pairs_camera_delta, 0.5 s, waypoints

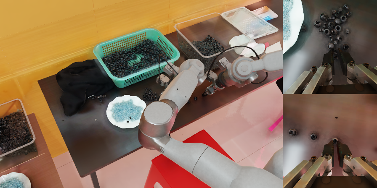R 306 4 1347, -29 37 89, 74 -50 45, 10. L 88 28 1325, -34 41 84, 58 -62 53, 11. Camera 1031, 0 -66 -75

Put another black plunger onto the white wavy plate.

R: position x=+1 y=-1 z=+1 rotation rx=+0.5 ry=+0.0 rz=+0.0 grip=+15 | L: position x=+0 y=+3 z=+1 rotation rx=-0.4 ry=+0.4 rz=+0.0 grip=-11
